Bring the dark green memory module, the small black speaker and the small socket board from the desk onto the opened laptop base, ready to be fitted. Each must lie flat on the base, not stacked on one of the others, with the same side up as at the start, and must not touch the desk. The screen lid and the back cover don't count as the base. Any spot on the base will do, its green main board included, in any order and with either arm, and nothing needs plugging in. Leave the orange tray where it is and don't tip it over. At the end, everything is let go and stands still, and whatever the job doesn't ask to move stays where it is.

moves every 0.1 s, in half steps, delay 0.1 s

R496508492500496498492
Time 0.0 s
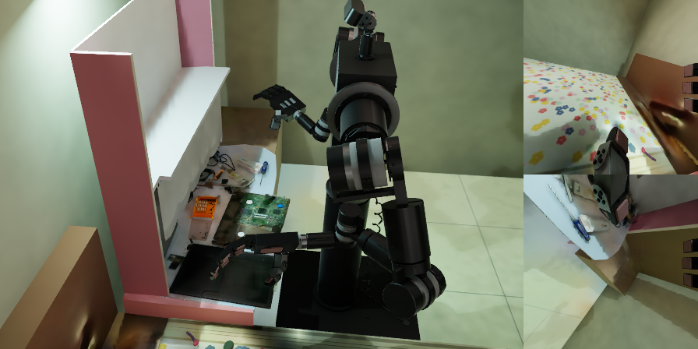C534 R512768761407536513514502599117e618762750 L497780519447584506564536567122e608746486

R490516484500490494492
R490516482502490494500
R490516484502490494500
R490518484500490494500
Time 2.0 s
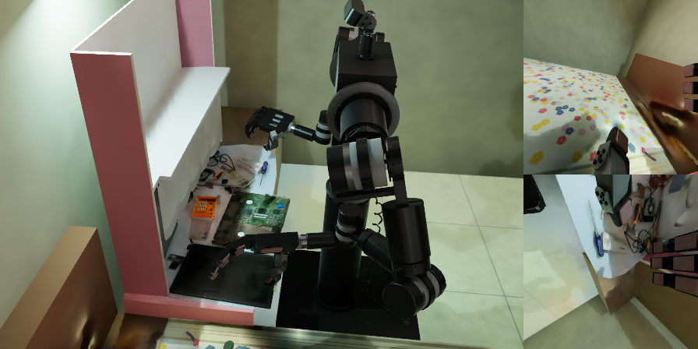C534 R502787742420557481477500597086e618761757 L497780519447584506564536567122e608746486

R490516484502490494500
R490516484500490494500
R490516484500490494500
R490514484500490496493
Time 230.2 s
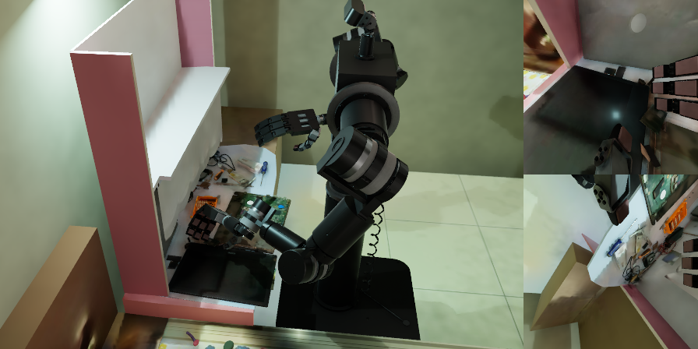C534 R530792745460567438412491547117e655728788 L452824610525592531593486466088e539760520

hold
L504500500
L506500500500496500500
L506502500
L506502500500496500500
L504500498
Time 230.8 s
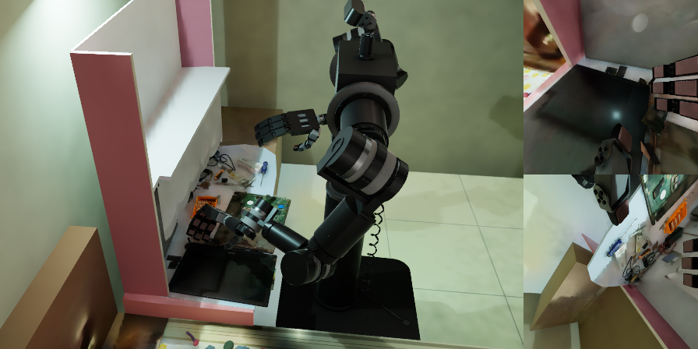C534 R530792745460567438412491547117e655728788 L453824610524592531594486468088e541761521

L506500500
L504500500500498500500
L504500500
L504500500500496500500
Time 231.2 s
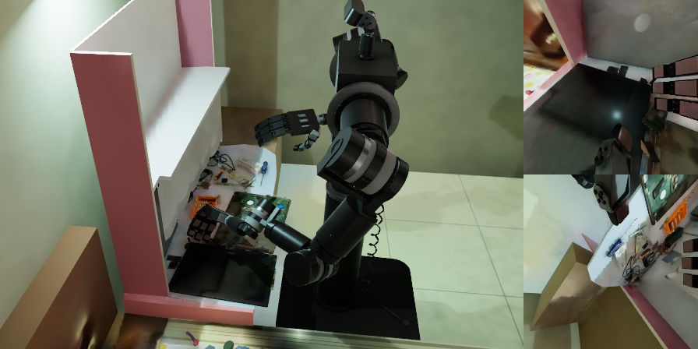C534 R530792745460567438412491547117e655728788 L454824610524592532594486469088e543761522

L504502500
L506502500500498500500
L506500498500496500500
L506500500
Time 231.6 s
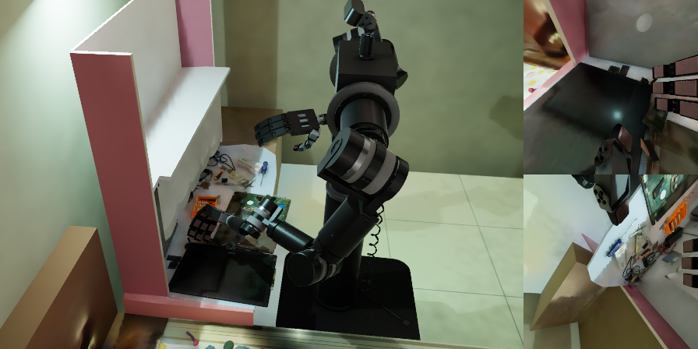C534 R530792745460567438412491547117e655728788 L455824610523592532595487472088e546762523

L506502500500498500500
hold
hold
hold
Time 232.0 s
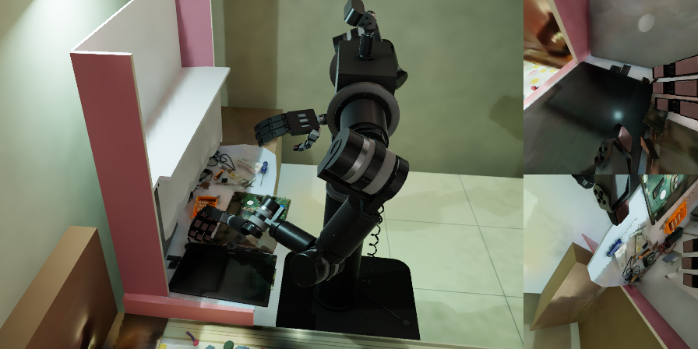C534 R530792745460567438412491547117e655728788 L456824610522592533595487473088e548762524

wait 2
L500496500
L500494500
L500494502
L500492502
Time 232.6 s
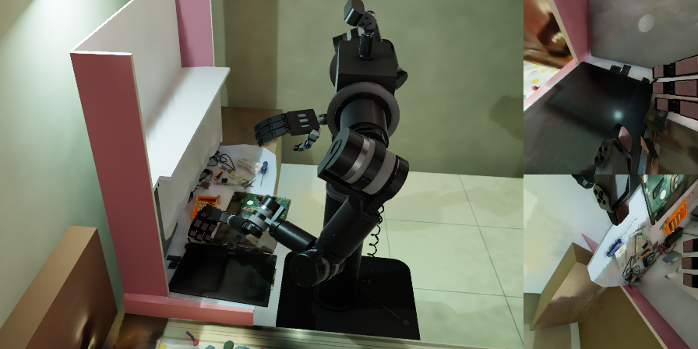C534 R530792745460567438412491547117e655728788 L456823610522592533595486473088e548762524

L500492500
L498492500
L498492502
L500492502
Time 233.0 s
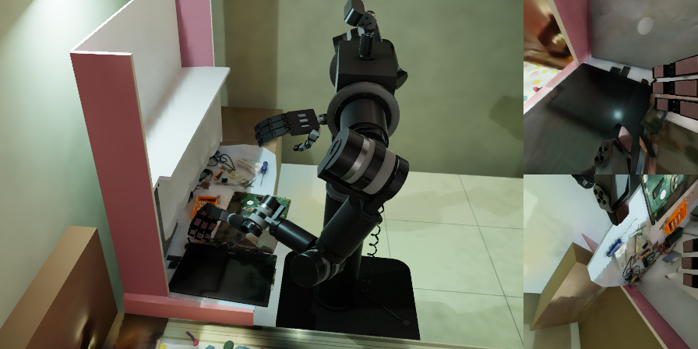C534 R530792745460567438412491547117e655728788 L456822610522592533595486473088e548762524

L508488496
L518486492
L518494494
L514500496
